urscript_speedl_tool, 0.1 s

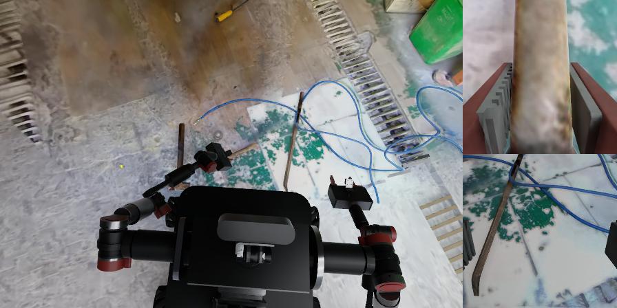R 465 1190 267, 4 64 77, 100 2 -6, 70. L -3 1491 453, 45 86 23, 46 0 -89, 25. Camera 1519, 1 95 30, 100 -1 0

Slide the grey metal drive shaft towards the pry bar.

speedl(in_tool([0.000, 0.000, 0.000, 0.00, 0.00, 0.00]), a=5) # right
rq_move(0) # right
speedl(in_tool([-0.010, 0.004, -0.002, 0.00, 0.00, 0.00]), a=5) # left
rq_move(255) # left
